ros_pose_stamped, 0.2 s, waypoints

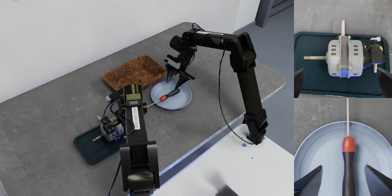R 398 -184 100, -1 50 -87, 100 3 1, 51. L 336 164 158, 64 5 -76, 4 -100 -3, 87. Camera -310 533 996, 56 -45 -70, -63 -78 0
right_pose: {position: {x: 0.3982, y: -0.1840, z: 0.1003}, orientation: {x: -0.671, y: -0.695, z: -0.182, w: 0.183}}
right_gripper: {position: 0.0508}
left_pose: {position: {x: 0.3361, y: 0.1643, z: 0.1576}, orientation: {x: -0.939, y: -0.012, z: -0.342, w: 0.021}}
left_gripper: {position: 0.0869}

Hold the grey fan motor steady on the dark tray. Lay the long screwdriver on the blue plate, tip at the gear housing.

right_pose: {position: {x: 0.3982, y: -0.1840, z: 0.1003}, orientation: {x: -0.672, y: -0.694, z: -0.182, w: 0.183}}
right_gripper: {position: 0.0518}
left_pose: {position: {x: 0.3392, y: 0.1593, z: 0.1607}, orientation: {x: -0.937, y: -0.022, z: -0.348, w: 0.002}}
left_gripper: {position: 0.0877}
